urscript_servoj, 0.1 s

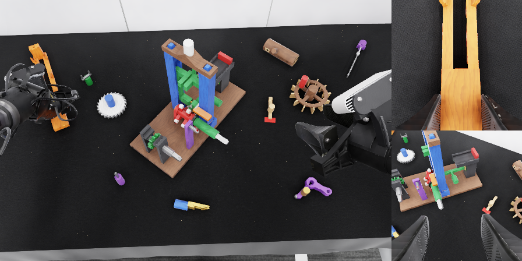R joints 27 49 -61 1 53 -2, 224 -177 296, 67 41 -61, 51 -86 -2, 48. L joints -1 108 -67 25 27 -44, 441 345 21, 44 19 -88, 39 -92 0, 36. Camera 2 -3 704, 47 0 -88, -4 -100 -2
servoj([0.4798, 0.8629, -1.0637, 0.0223, 0.9313, -0.0296]) # right
rq_move(134) # right
servoj([-0.0246, 1.8776, -1.1661, 0.4423, 0.4792, -0.7601]) # left
rq_move(165) # left

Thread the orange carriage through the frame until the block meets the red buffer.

servoj([-0.0208, 1.8587, -1.1899, 0.4067, 0.5172, -0.7137]) # left
rq_move(255) # left
